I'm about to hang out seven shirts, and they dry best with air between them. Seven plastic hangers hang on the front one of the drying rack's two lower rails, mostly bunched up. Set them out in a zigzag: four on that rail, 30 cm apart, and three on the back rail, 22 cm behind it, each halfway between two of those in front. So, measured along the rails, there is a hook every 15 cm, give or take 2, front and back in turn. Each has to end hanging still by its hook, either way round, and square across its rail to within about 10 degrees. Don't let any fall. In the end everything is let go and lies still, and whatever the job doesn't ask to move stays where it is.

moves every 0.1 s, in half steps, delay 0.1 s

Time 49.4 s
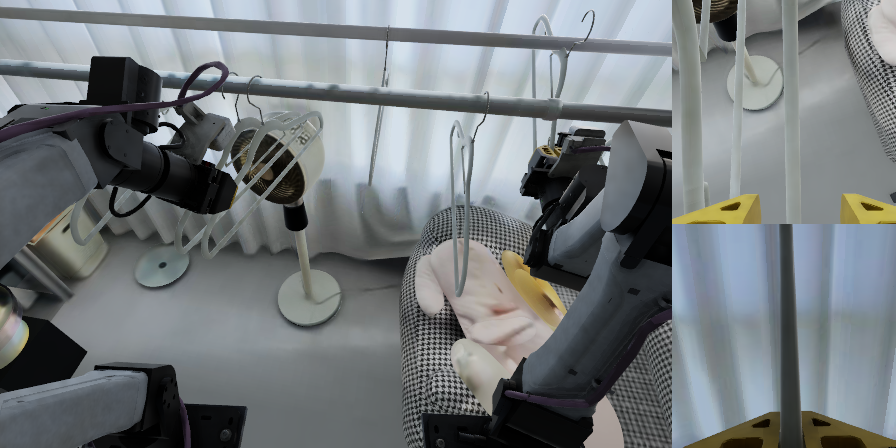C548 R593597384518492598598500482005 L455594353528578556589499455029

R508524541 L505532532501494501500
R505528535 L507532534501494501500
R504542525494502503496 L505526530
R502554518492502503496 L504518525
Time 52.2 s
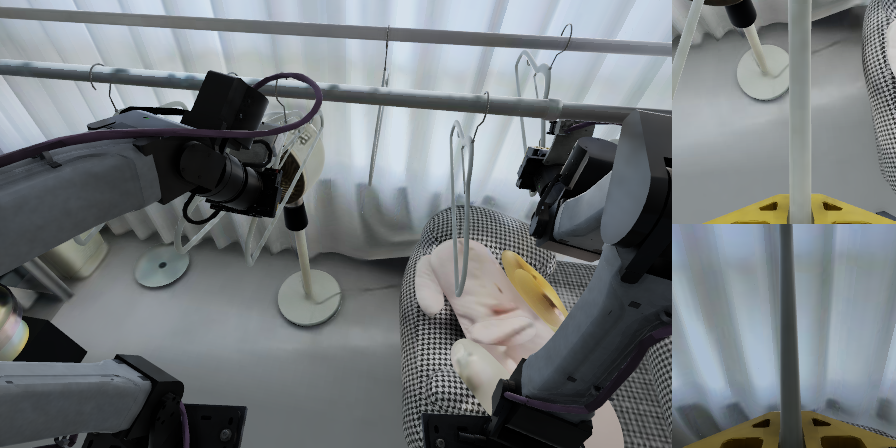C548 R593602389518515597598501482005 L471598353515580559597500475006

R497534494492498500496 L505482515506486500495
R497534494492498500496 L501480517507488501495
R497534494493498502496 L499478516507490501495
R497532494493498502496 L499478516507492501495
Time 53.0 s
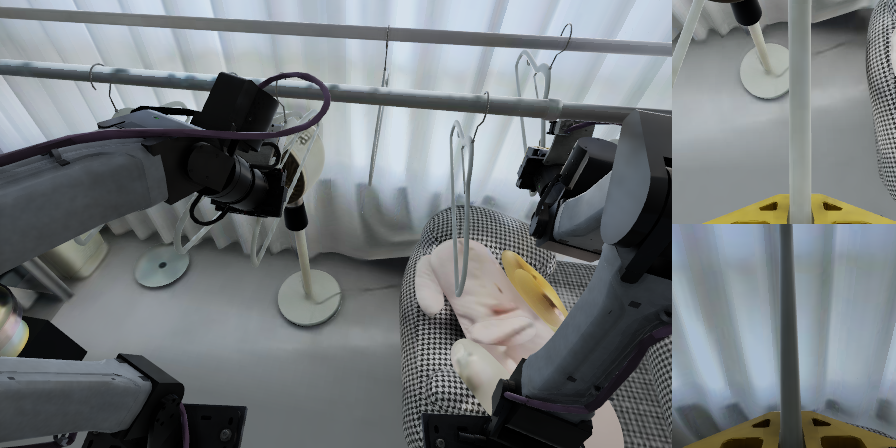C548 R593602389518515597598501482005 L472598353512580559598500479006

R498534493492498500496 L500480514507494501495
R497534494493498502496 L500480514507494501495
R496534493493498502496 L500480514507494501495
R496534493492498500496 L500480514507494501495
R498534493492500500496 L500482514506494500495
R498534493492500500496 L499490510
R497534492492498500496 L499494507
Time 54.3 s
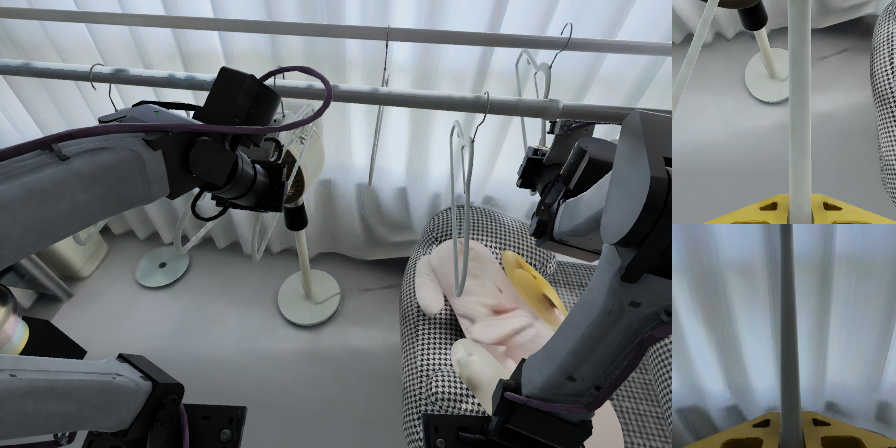C548 R593602389518514597598500482005 L472597354510579561598501482006

R498536493490500502496 L500494506
R497536492490498502496 L500494506
R496536493490498502496 L500494506
R496536493490498502496 L502494504
R495540490490498502496 L502498504
R495542487487498502496 L502502504
R494546486486498503496 L502508504
R494548483483498503496 L503516506
R495544485484498502514 L503518506503500500514
R495540485486498503506 L502518504
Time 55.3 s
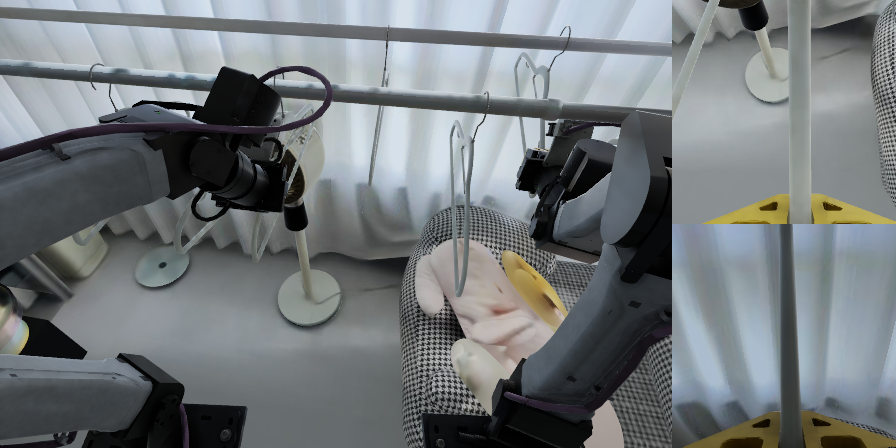C548 R593604388518516597598500482007 L472597355510579561598501482007

R495528485487500502522 L501518501501500501519
R495522485489498503515 L498526490494502503509
R494520475487498502511 L497524480492502503508
R492520468487498502500 L496520472490504505500
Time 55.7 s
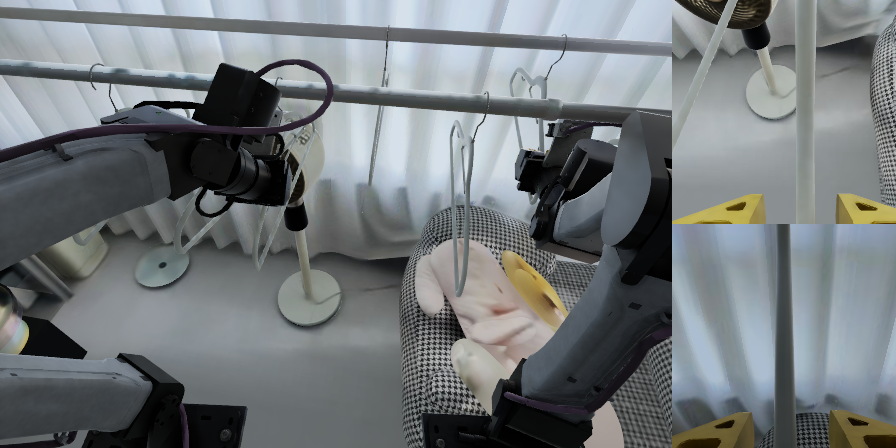C548 R593602388518516597598500482029 L473595358511575565599500484027

R490526452486500503500 L493500458490504505500
R490532444483498503500 L488480445490504505500
R485532428482498505500 L475468439494506503500
R483530418482498505500 L464468442499506501500
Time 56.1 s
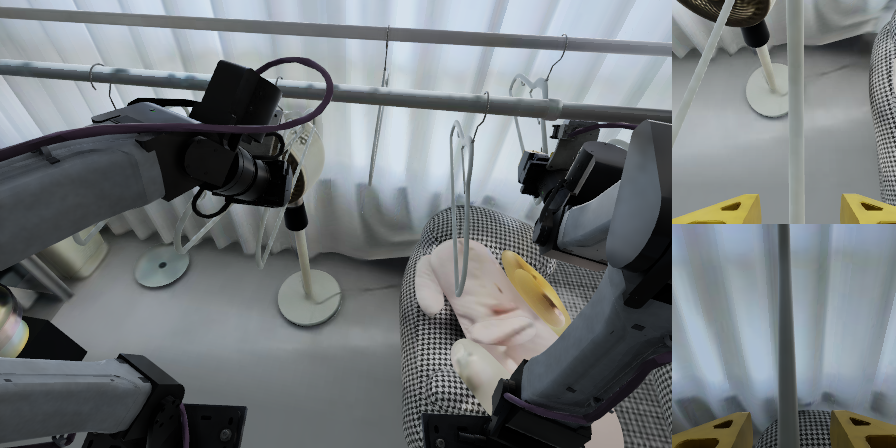C548 R592601382519517597598500481029 L473592355511575566599500483029

R477530407480496506500 L440500447504512501500
R477530405479496505500 L426526456510520504500
R479538428480494506500 L439546465504520507500
R478542427476494508500 L452548472507528504500
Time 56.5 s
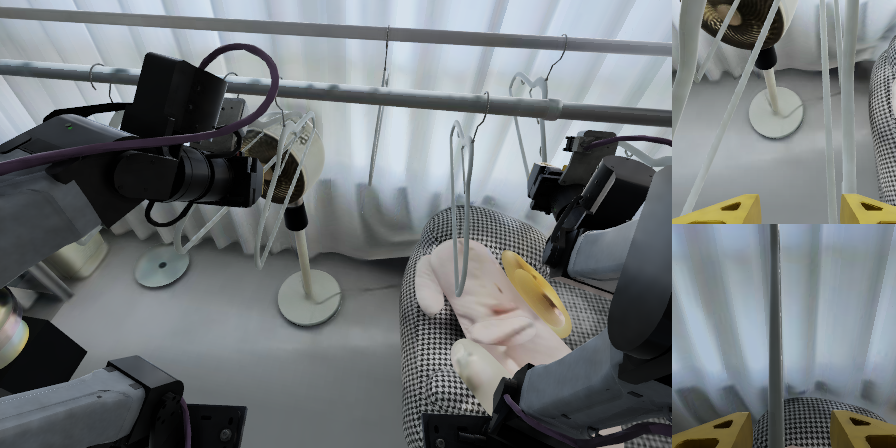C548 R591597369521517596598499479029 L462586349512567573599499484029

R475550422472494509500 L461540480514534500500
R477552429472494509500 L467542483511532500500
R475544427468494511500 L475532480517536497500
R473548423457494514500 L482524484520542494500
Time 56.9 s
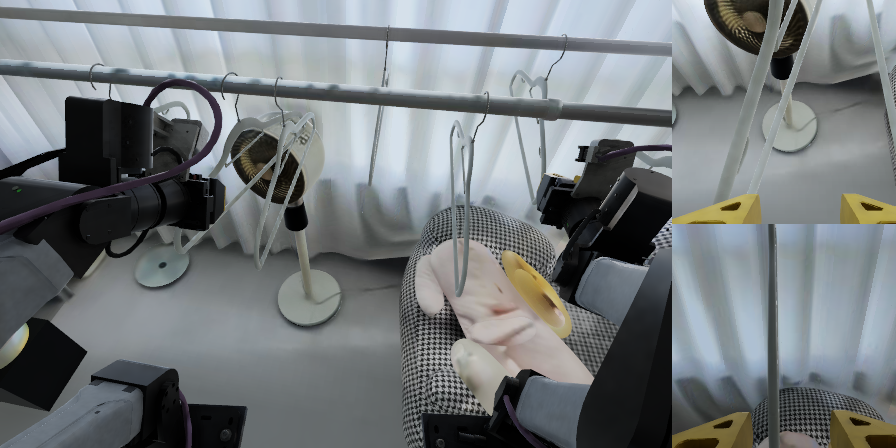C548 R590594359521519596598498479029 L451589347515561578598501481029

R473552420454494517500 L478534482517538494500
R470538417448494517506 L481536479518542492500
R469534419443492520506 L488530478522548491500
R469538425444492522500 L491524480522544491500
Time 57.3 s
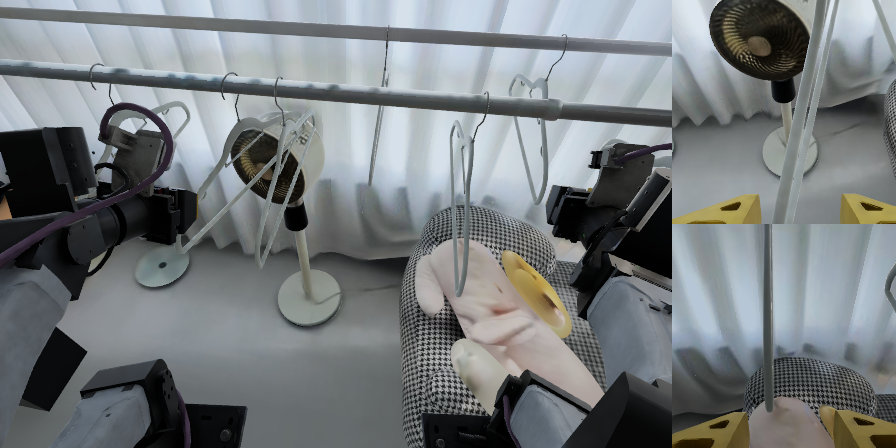C548 R588591349522531592597496478033 L440591346520552583597502476029

R467536430446492523514 L509520481520544491500
R465542437447492524514 L524516484517542491500
R466536443451492523507 L526518484512536490500
R470530450460492520500 L521520484510530490500
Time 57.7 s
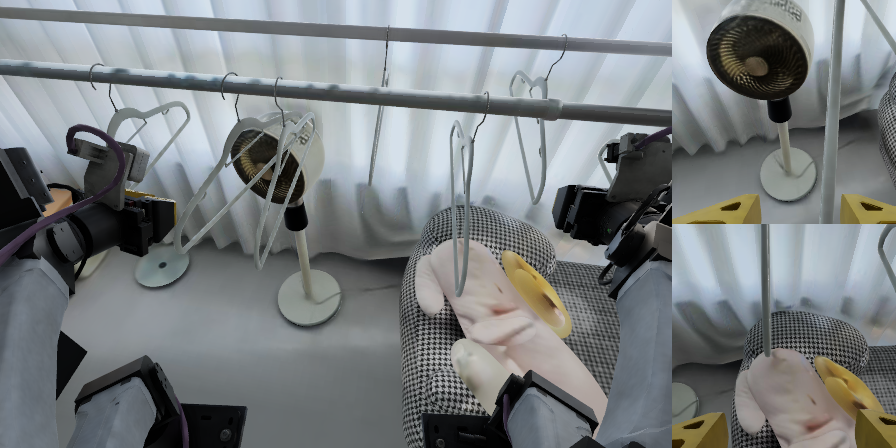C548 R587587340521549584598496478048 L435591346529544585594503466029

R472532457464494518500 L524522484507526490500
R475532463469494518507 L524522484504522490500
R478528468472494515507 L528520485503518491500
R481522471476496513500 L528520485501516490500
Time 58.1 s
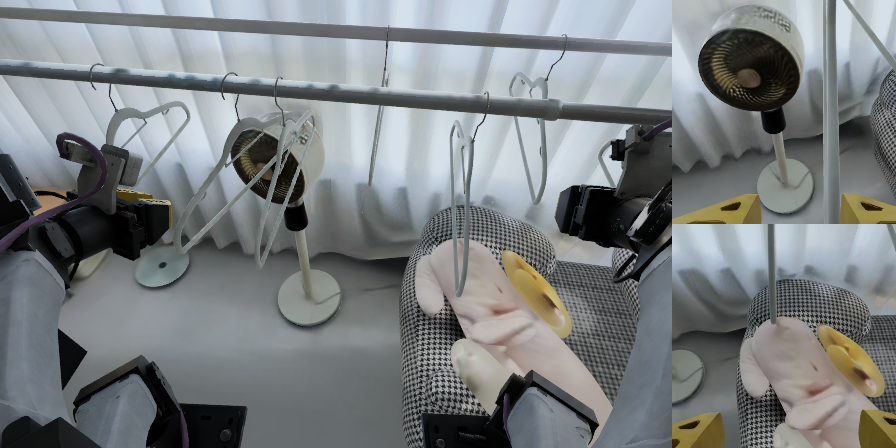C548 R585586336519557580598496480052 L434591345534541585592504461029

R482520472476496513500 L525522485498514490500
R484518474478496512500 L525524485498512490500
R487520476479498511500 L522524485498512490500
R488524481482498510500 L522524485497512489500
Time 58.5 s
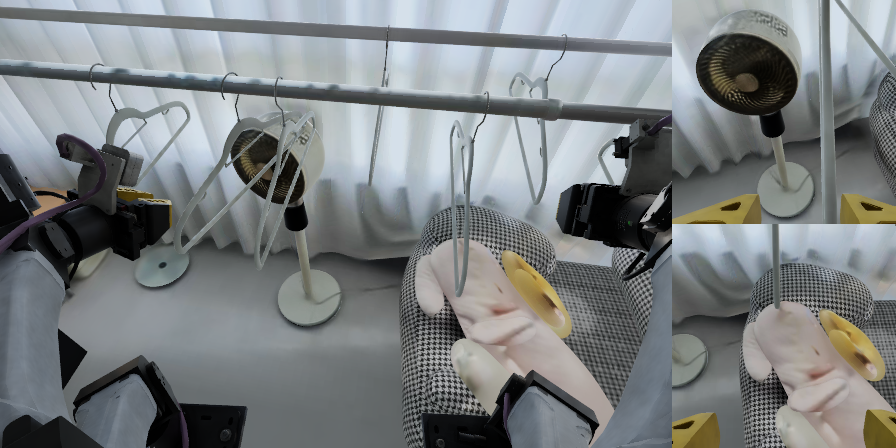C548 R584584334517562577598497481054 L435591345535540585592505460029

R488526483485498510500 L522524485497512489500
R490526488488498510500 L522524485497510489500
R491522489489498509500 L522524485497510489500
R491522489489498509500 L522524485497510489500
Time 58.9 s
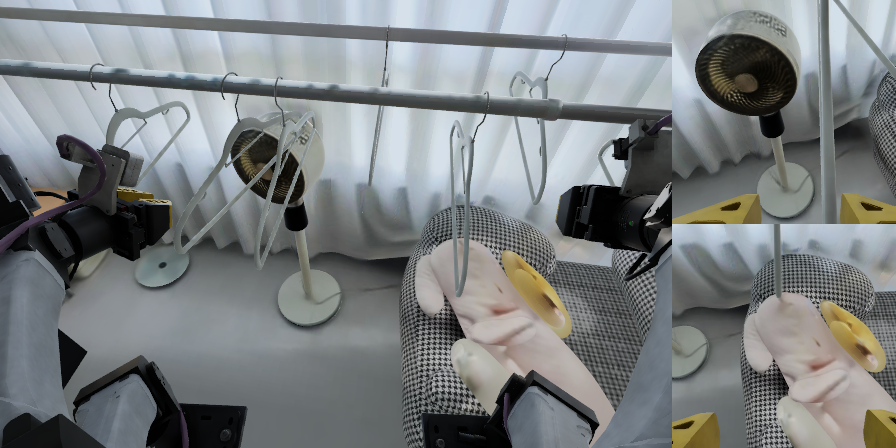C548 R584585333517564575598497481054 L435591345535540585591505460029

R491522489489498509500 L522522485497510489500
R493520490489498509500 L522522485497510489500
R493520490489498509500 L522524485497510489500
R493520490490498507500 L522524485497510489500
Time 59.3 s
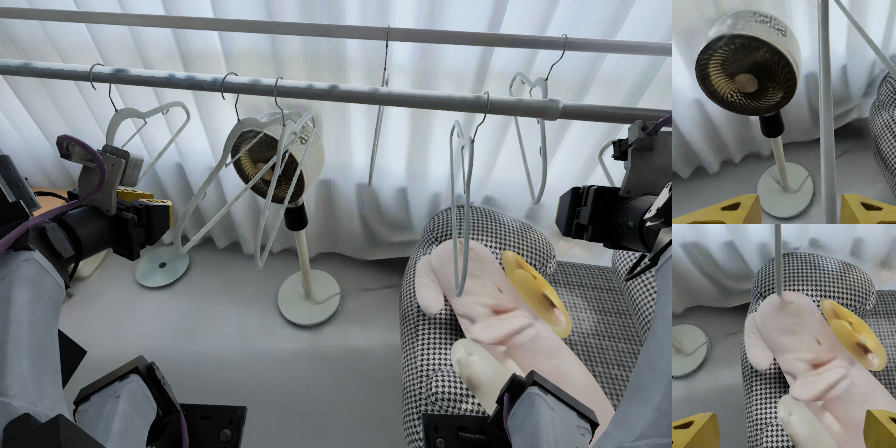C548 R584585332517564575598497481054 L435591345535540585591505460029

R493520490490498507500 L522522485497510489500
R493520490490498507500 L522522485497510489500
R493522490490498507500 L522524485497510489500
R493520490490498507500 L522522485497510489500
R493520490490498507500 L522524485497510489500
R493522490489498509500 L522522485497510489500
R493522490489498509500 L522522485497510489500
R493520490490498507500 L522522485497510489500
R493520490492498509500 L522524485497510489500
R493520490492498509500 L522522485497510489500
R491520492492498509500 L521518487497510492500
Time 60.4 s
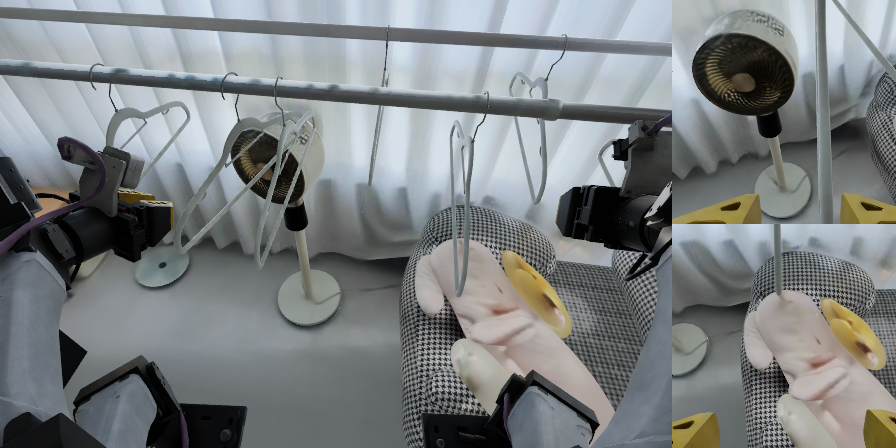C548 R584585332517564575598497481054 L435592345536540584591504459029

R490520493492496509500 L518512490498508493500
R490520493492496509500 L517512488498508493500
R490522493490496510500 L517514488498508493500
R490520493492496509500 L517514488498508493500
R490520493492496509500 L517514488498508493500
R488520492492496509500 L519520488500508492500
R488520492492496509500 L522528488501508490500
R490520493492496509500 L522538491505506491500
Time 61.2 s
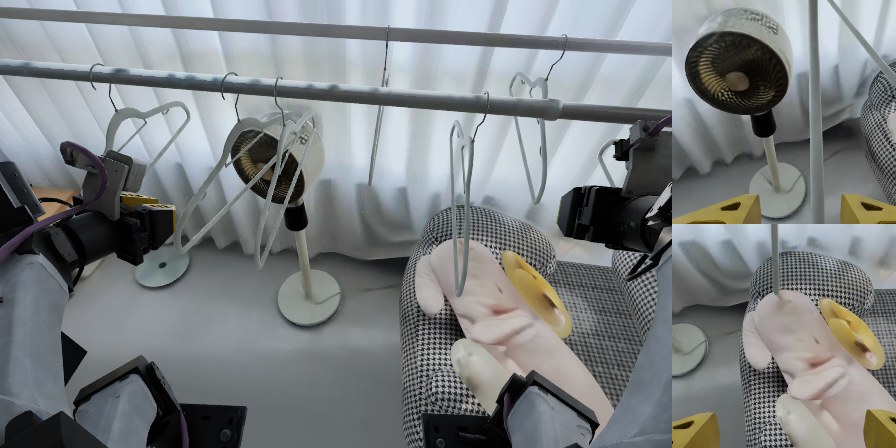C548 R584585332517564575598497480054 L436594345538540583591502458029

R490520493490496510500 L521538498510504490500
R490520493490496510500 L520536505515504490500
R488520492492498509500 L517530511517504488500
R488518492492498509500 L515526514518506490500
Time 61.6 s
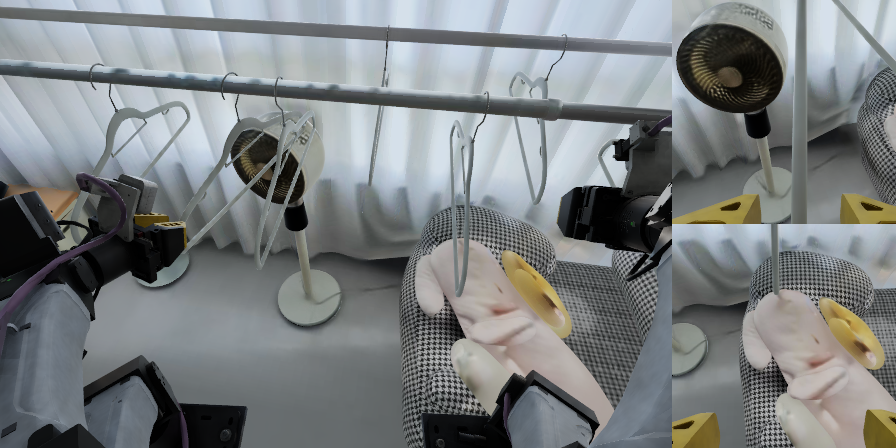C548 R584585332517564575598497481054 L438601344538536585591501458029

R488520492492498509500 L513522515518506492500
R490522493490498510500 L512514511515506492500
R490522493490498510500 L512504508513506495500
R491522492490498510500 L509494505510506495483
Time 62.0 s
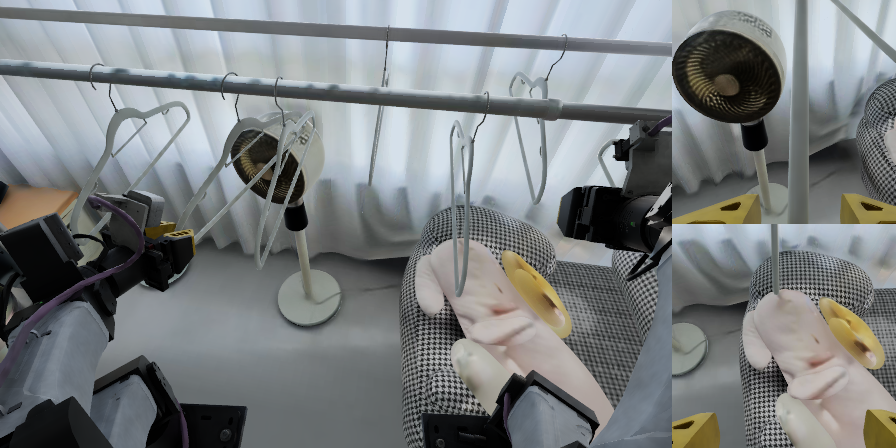C548 R584585332517564575598497481054 L438606345540530587591500458029

R491520492492498509500 L506494503506506497483
R490520493492498509500 L507500498501506496478
R490520493490498510500 L506504497500506494486
R490522493490498510500 L506500497500504497495
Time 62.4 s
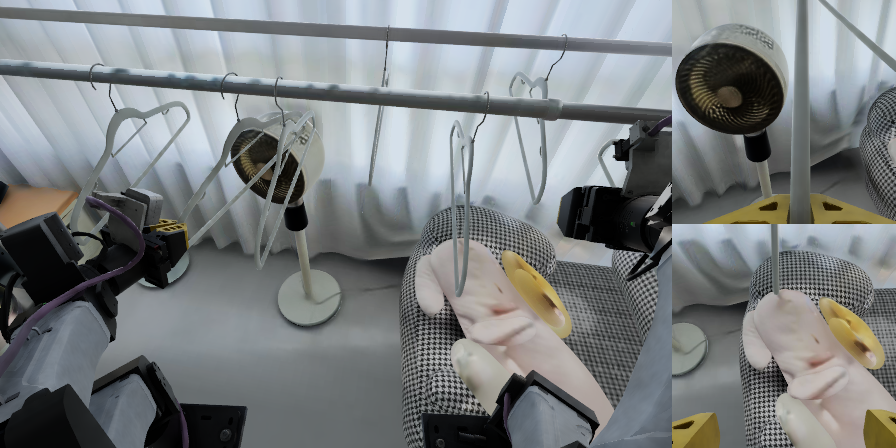C548 R584585332517564575598497481054 L438605346540527587591502458006

R490522493490498510500 L506500497500504497495
R488520492492498509500 L503490497500504497495
R490520493492498509500 L501482499
R491520492492498509500 L499474499500500497495
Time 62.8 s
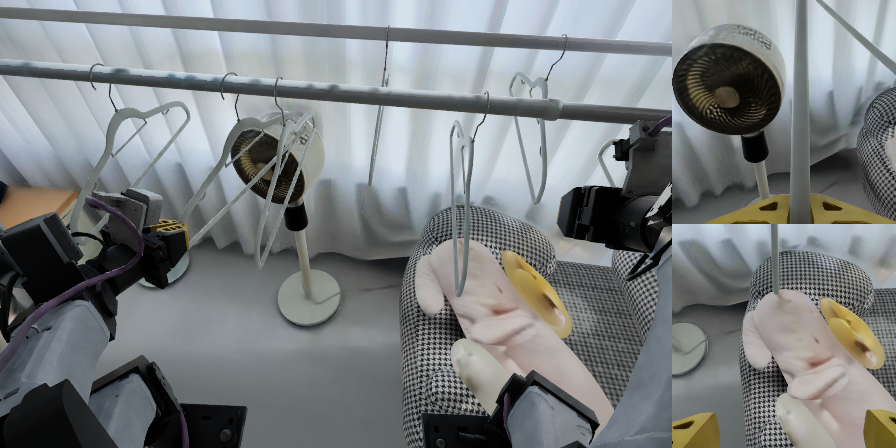C548 R584585332517564575598497481054 L438605346541527587590501457006

R491522492490498510500 L499466499
R490522493490498510500 L498468496501486499495
R490522493490498510500 L497468492501472499495
R490520493492498509500 L498470493500466497495
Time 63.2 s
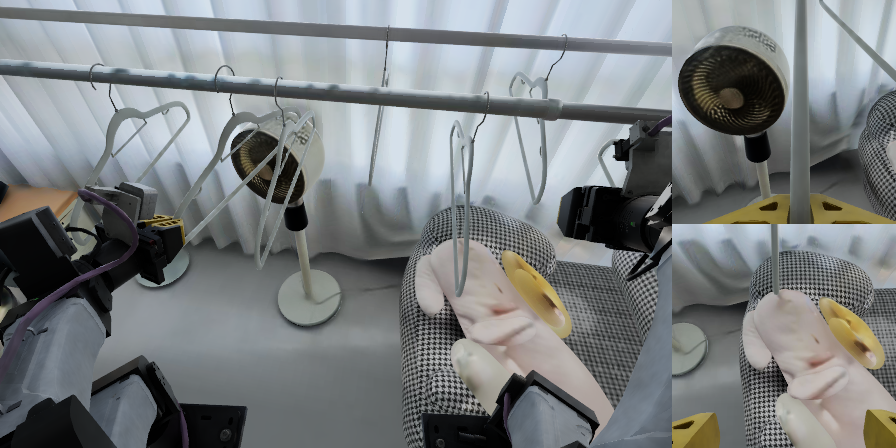C548 R584585332517564575598497481054 L437600346535526590593503463006

R490520493492498509500 L497480497496466493495
R490520493492498509500 L493476507497476494495
R491522492490498510500 L489470514497482494495
R491522492490498510500 L492466520498488496495
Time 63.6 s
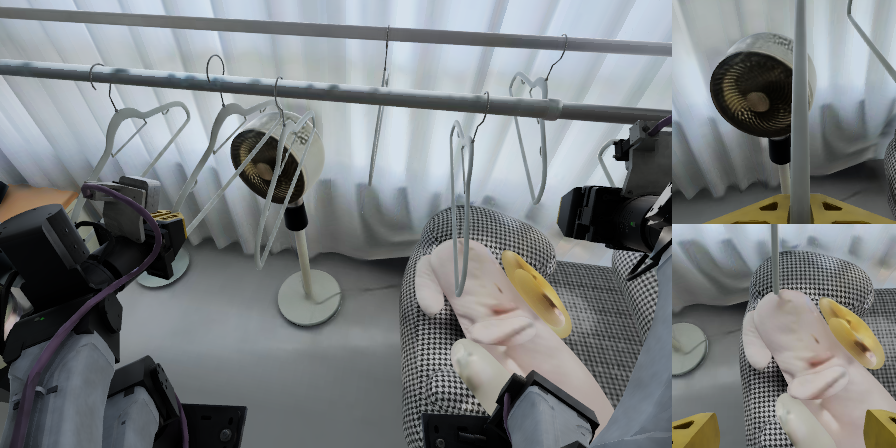C548 R584585332517564575598497481054 L438598346525527593596502473006

R490522493490498510500 L498460526500492497495
R490520493492498509500 L497468533
R488520492492498509500 L493470540
R490520493492498509500 L485478551507496501495
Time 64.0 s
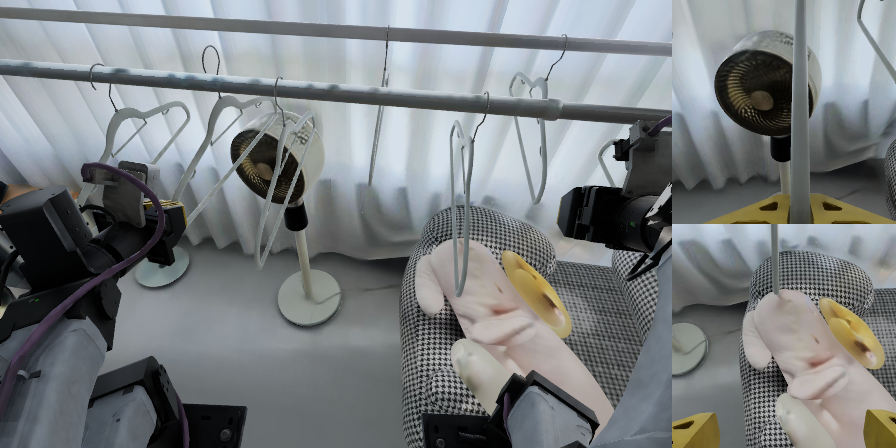C548 R584585332517564575598497481054 L438596349524530592597499475006

R490522493490498510500 L484480561509496503495
R491522492490498510500 L488492571513496504495
R491522492490498510500 L493500578517494505495
R490520493492498509500 L494498571520494505495
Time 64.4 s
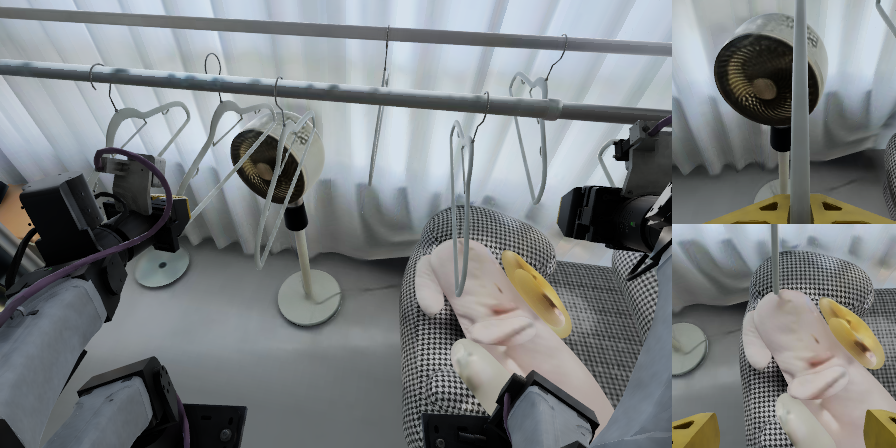C548 R584585332517564575598497481054 L437601358524535591597496476006

R490520493490498510500 L497504571521492506495
R490520493492498509500 L499510571523492505495
R490520493490498510500 L504514575521492504495
R490520493492498509500 L505516576523490502495
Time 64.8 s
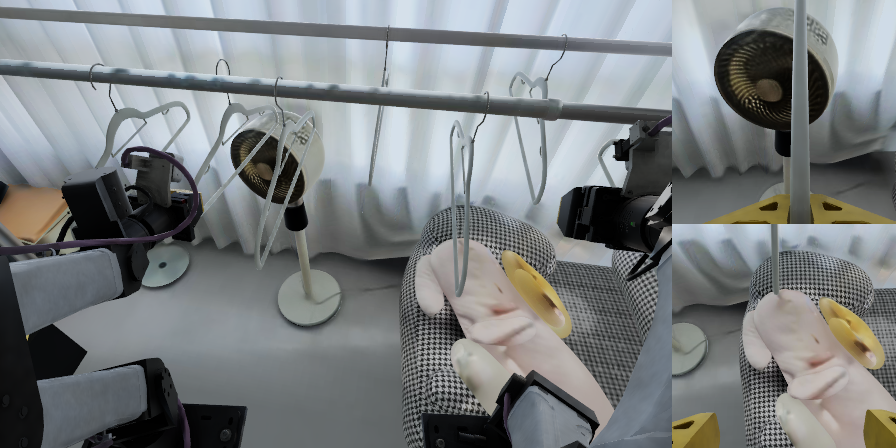C548 R584585332517564575598497481054 L437608367522535591597497477006

R491520492492498509500 L510506580526490502495
R491520492492498509500 L513498586530492503495
R490522493490498510500 L511486593533492503495
R490522493490498510500 L509478599535490500495
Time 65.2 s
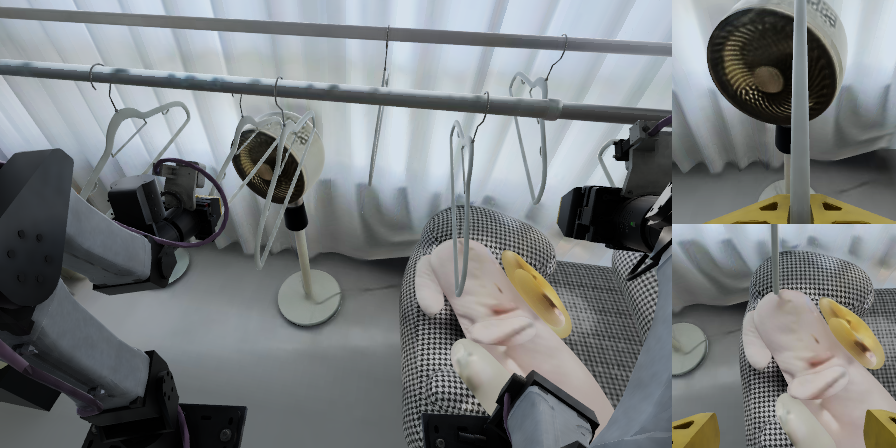C548 R584585332517564575598497481054 L440620377520536591598497479006

R490520493490498510500 L509476596535492500495
R490520493492498509500 L509476596534492499495
R490520493492498509500 L509476596531494499495
R490520493492498509500 L510474586528496496495
